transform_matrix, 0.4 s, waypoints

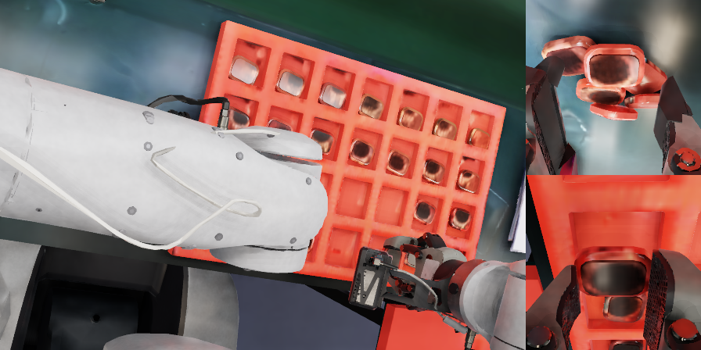R 185 -261 56, 1 0 -100, 100 0 1, 35. L 252 107 58, 6 18 -98, -99 -10 -8, 45. Camera 254 252 709, 1 -41 -91, 22 -89 40
right matrix: -0.005 1.000 0.009 0.185 1.000 0.005 0.000 -0.261 0.000 0.009 -1.000 0.056; gripper: 0.035
left matrix: 0.111 -0.992 0.056 0.252 -0.978 -0.099 0.183 0.107 -0.177 -0.075 -0.981 0.058; gripper: 0.045

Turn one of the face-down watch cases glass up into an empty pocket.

right matrix: -0.005 1.000 0.008 0.187 1.000 0.005 -0.001 -0.264 -0.001 0.008 -1.000 0.046; gripper: 0.022
left matrix: 0.110 -0.992 0.056 0.252 -0.978 -0.098 0.185 0.115 -0.178 -0.075 -0.981 0.043; gripper: 0.041
